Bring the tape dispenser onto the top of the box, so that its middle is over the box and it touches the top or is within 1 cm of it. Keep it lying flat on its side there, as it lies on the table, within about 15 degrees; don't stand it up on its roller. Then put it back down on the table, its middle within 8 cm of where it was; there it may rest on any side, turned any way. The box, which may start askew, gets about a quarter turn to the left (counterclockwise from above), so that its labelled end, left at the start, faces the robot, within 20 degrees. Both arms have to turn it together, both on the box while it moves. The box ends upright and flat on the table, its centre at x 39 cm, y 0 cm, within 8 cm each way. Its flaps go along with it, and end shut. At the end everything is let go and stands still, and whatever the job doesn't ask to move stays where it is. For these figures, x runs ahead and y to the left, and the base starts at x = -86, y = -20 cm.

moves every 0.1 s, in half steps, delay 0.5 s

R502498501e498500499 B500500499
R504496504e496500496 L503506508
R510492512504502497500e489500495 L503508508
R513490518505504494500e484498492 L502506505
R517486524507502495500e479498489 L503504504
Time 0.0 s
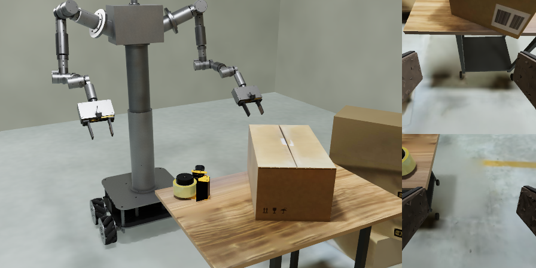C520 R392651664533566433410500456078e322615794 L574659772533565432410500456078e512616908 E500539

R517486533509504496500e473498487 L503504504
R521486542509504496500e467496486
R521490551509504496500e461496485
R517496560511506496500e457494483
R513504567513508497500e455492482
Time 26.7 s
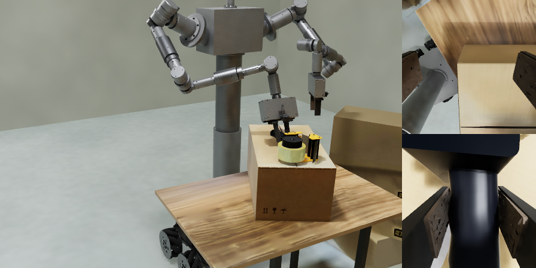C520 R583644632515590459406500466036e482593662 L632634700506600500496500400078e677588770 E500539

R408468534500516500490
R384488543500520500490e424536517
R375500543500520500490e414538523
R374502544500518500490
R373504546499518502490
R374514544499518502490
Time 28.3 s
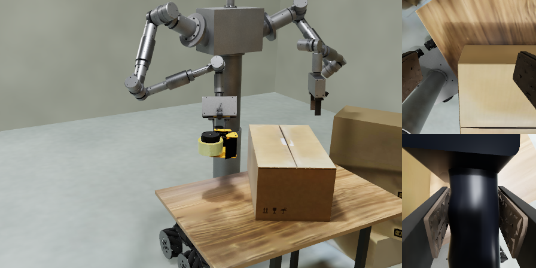C520 R517652658500590457400501502036e431605679 L632634700506600500496500400078e677588770 E500539

R454614518501506503490
R474586510
R491560504
R500540500
R498530499
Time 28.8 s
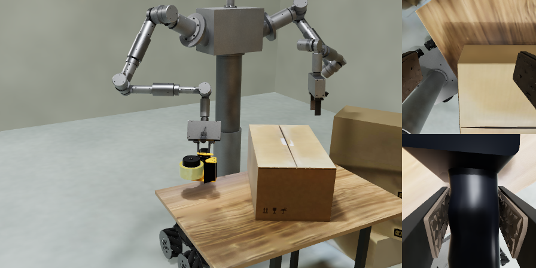C520 R500682664496590457400500510036e414603692 L632634700506600500496500400078e677588770 E500539

R498514499
R500504500
hold
hold
R498500499500500500527
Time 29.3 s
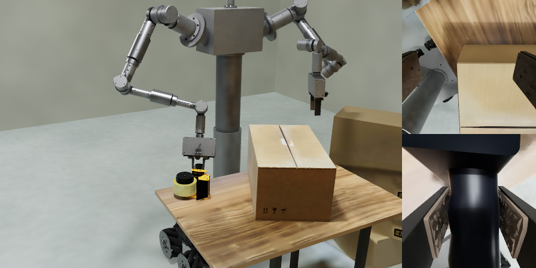C520 R495700666495590458401500512036e413604696 L632634700506600500496500400078e677588770 E500539

R498500499500500500527
R500500500500500500520
hold
hold
hold
R500480500 L501502498
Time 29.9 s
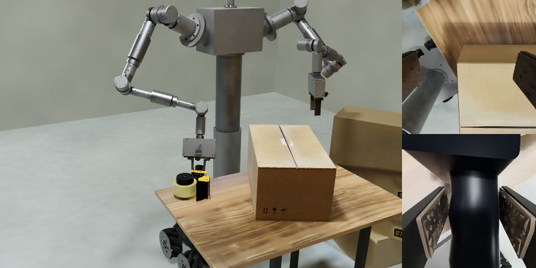C520 R496701666495590457401500512052e413604697 L632634700506600500496500400078e677588770 E500539

R500458500 L500504496
R502420501 L501506489499500502500
R500392500 L502506485
R516388491502484501516 L503508481500500504500
R532394483504468505516 L503512479501500507500
R552404472508452507505 L503514474501500507500
R567412466510440508500 L503516470501500507500
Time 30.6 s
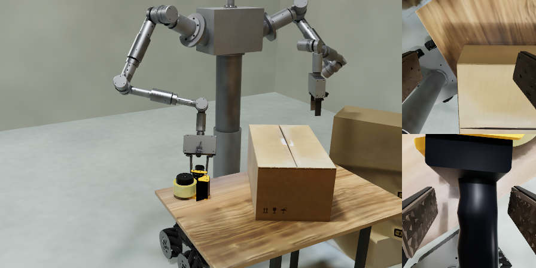C520 R497694666495590457401500512062e412603695 L632635699506600500496500400078e677588770 E500539

R569416463510438508500 L503518465501500507500
R569418465510438508500 L502518463500500509500
R572428465510440508500 L503518461500500509500
R572438465510438508500 L503520461500500509500
R572452465510438508500 L502518463499500506500
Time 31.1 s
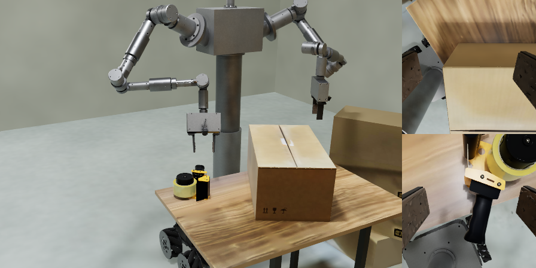C520 R504667662503592462402496483078e412598683 L633638694501600500496500400078e677587768 E500539

R570464464511440509500 L502516467499500506500
R569478467511438509500 L502514471501500507500
R568486469510438508500 L503512474501500507500
R567498471510440508500 L502510480
R564504471510442508500 L502508485498500503500
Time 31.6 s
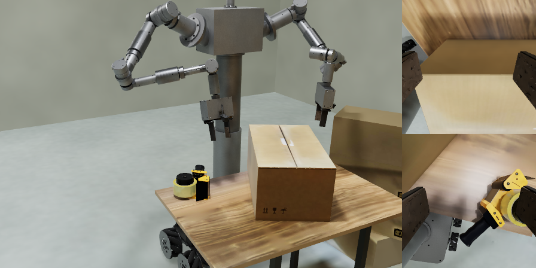C520 R523649654514596476429493430078e423589661 L634643684494600500496500400078e675586765 E500539

R549508481508458507500 L501506487
R535506487505474503500 L500504491
R517504494503488502500 L500502496
R505500498
hold
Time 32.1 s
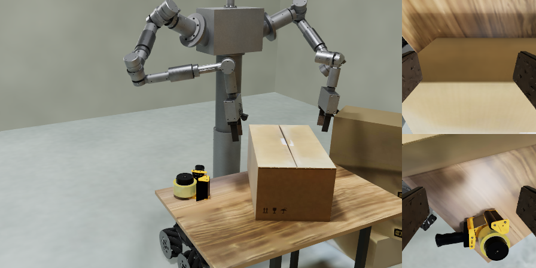C520 R539646645514599493480496402078e438582649 L635646678489599500496499400078e673585762 E500539

hold
hold
R500520512 L499518486
R501538526 L497538473502500501500
R503558540 L494556458
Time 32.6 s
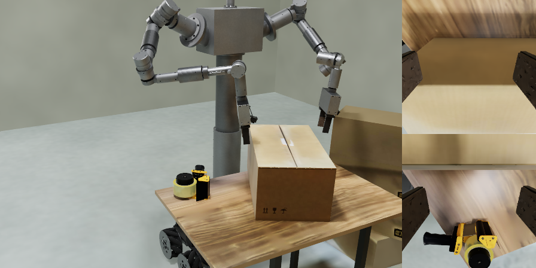C520 R546647642513599499497499400078e446581646 L636647677488599499496499400078e673584762 E500539

R504572550 L493568448
R513566546 L481560455501500503500
R523552536 L474550465
R529528518 L468526480
R530508508 L467508493
R529500502 L473500499
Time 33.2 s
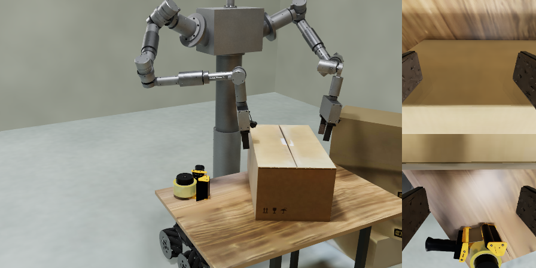C520 R546656648512599499496500400078e447584648 L635656670487599500496499400078e668584758 E500539

R525500500 L475500500
R516498500 L487500499
R507498499 L494500499
R505500498 L494500499
R505500498 L496500500
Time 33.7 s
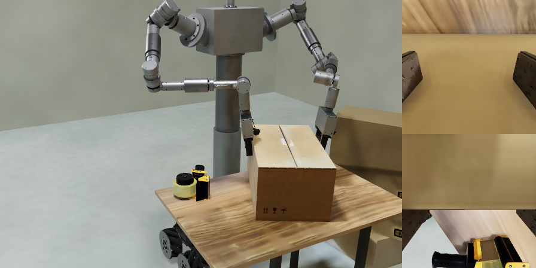C520 R551665655511599500496500400078e452589652 L629665664487599500496500400078e659582752 E500539

R507498499 L496500500
R507498499 L494500499
R505498498 L494500499
R505498498 L496500500
R507500488498494499500 L492500498500494500500
R506500476498490499500 L489500499500490500500
R506498453499482497500 L481500497499482502500
R504498431499476497500 L476500494499474502500
R505496416498470499500 L470500492499470502500
R508496411500468500500 L467500489499468502500
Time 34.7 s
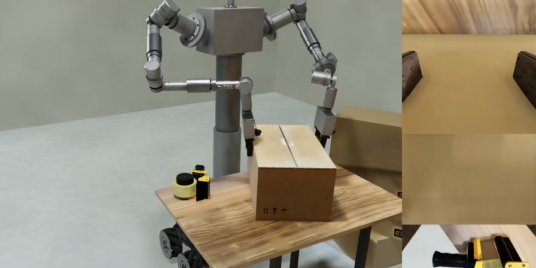C520 R552666655510600500497500400078e454589652 L628665663489599501497500400078e658582751 E500539

R511496406501468498500 L462500486501466503500
R514496409501468498500 L461500483499468502500
R516496417501470498500 L462498481499470502500
R516496426501474498500 L464498482499474502500
R514496450501482498500e530500503 L471498486499482502500
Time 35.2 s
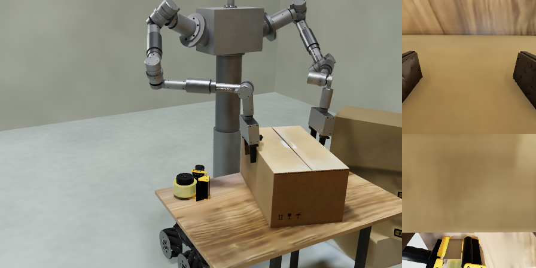C520 R552666638509600501518499402078e455584648 L624666663489599498518500402078e656584751 E500539

R512496470501488498500e523506508 L480498491499488502500
R510498490 L490498492
R507498499 L493498496
R507498504 L495498497
R505498503 L495498497
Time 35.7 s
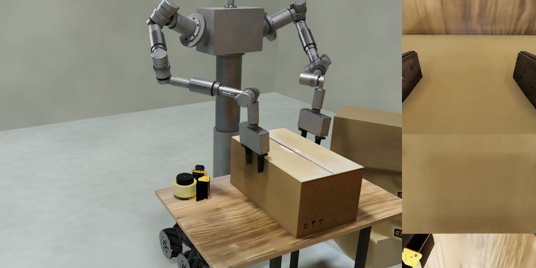C520 R553666615508600503544500410078e463579644 L616666659490599495544501410078e651584749 E500539

R505498503 L495498497
R507498504 L496498495
R507496504 L496498495
R505498503 L495498497
R500502500 L500504500
R496508500 L505508503
R483504493 L519504511
R469498485 L531500517
R443470496 L538472546
R423442508e412496497 L541442571
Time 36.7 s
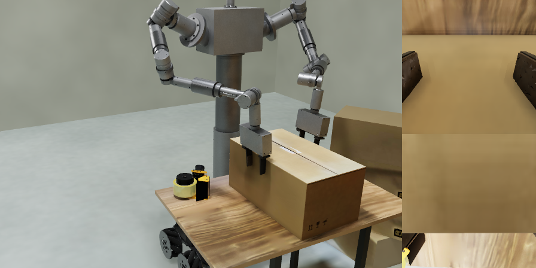C520 R554666612508600504547500412078e465580645 L615666659490599495547501412078e650584749 E500539

R416422515e402490499 L535428581
R417416525 L527418583
R438434521 L519436565
R458456513 L514458544
R481476505 L507482520e498514515
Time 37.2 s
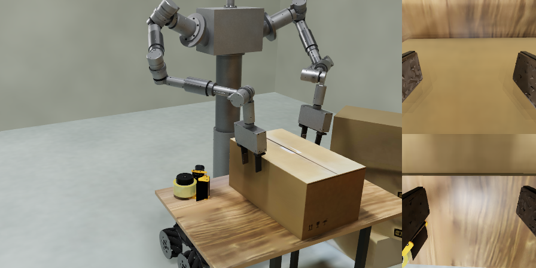C520 R547662613510599506548500413078e457579644 L619661664488599493546499411078e657587755 E500539

R493494501 L502496505e490510506
hold
hold
hold
hold
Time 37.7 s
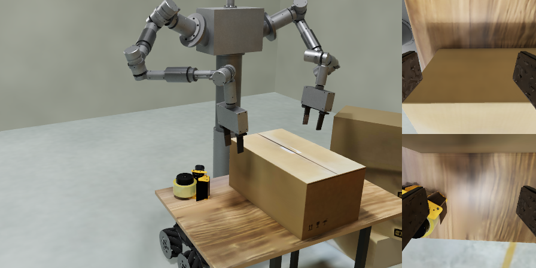C520 R532646617510599505548500412078e439575643 L624645680488599493547499412078e668591766 E500539

hold
hold
hold
hold
hold
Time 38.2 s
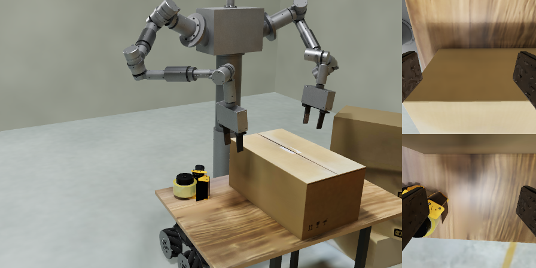C520 R532645618510599505548500412078e438575643 L624644680488599493547499412078e667592767 E500539

hold
hold
hold
hold
hold
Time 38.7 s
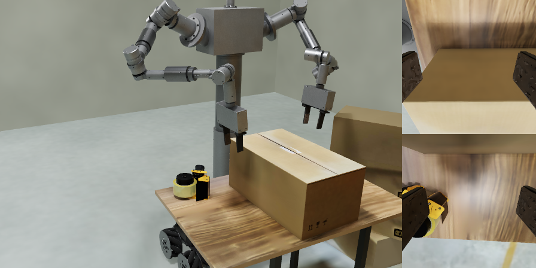C520 R532645618510599505548500412078e438575643 L624644680488599493547499412078e667592767 E500539

done
